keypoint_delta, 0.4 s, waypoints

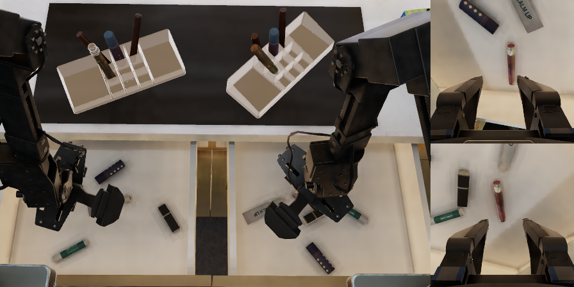R 193 869 288, 2 96 29, -69 -20 69, 45. L -267 867 287, -10 92 38, -30 33 -89, 44. Camera 810, 2 92 39, 100 -2 0

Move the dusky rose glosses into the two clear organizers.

R493524502527496493512508493 L496521510480499475498513482
